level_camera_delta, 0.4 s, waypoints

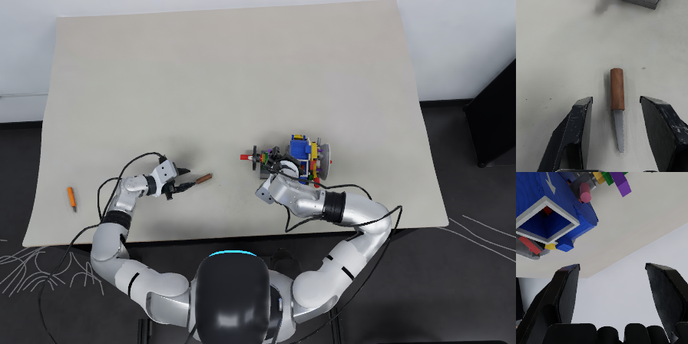R 62 846 345, 8 71 70, -83 -34 45, 51. L -199 999 341, 75 55 36, 42 2 -91, 35. Camera 1051, -1 94 34, 100 1 0

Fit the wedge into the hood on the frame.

R496517487495508509499 L499518498498500500501
